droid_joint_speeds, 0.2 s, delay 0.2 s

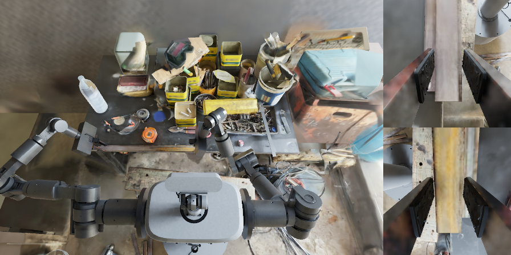R joints 149 -112 -108 -79 21 133 -47, 390 -5 52, -1 20 -98, 100 -1 -1, 31. L joints -116 -14 126 -110 -101 74 67, 393 532 53, -2 -46 -89, -100 0 1, 31. Camera -109 -4 1235, 47 2 -88, 1 -100 -1

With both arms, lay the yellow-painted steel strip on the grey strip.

[-0.01, 0.04, -0.03, 0.13, 0.00, -0.14, -0.05, 1.00, -0.06, -0.18, 0.05, 0.16, 0.11, 0.06, 0.03, 1.00]
